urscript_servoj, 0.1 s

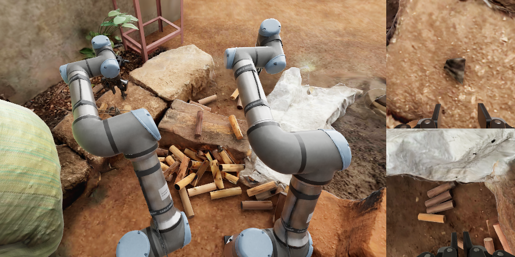R joints -86 -115 -63 -78 81 127, 744 -332 348, 25 -14 -96, -79 55 -28, 11. L joints -67 -131 -54 -85 90 35, 759 384 208, 0 -1 -100, -22 -98 0, 47. Camera -103 31 1100, 57 -4 -82, -3 -100 3
servoj([-1.4959, -2.0073, -1.0997, -1.3566, 1.4162, 2.2218]) # right
rq_move(224) # right
servoj([-1.1714, -2.2792, -0.9477, -1.4863, 1.5706, 0.6127]) # left
rq_move(118) # left

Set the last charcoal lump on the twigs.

rq_move(225) # right
servoj([-1.1971, -2.4173, -0.7752, -1.5208, 1.5707, 0.6879]) # left
rq_move(117) # left
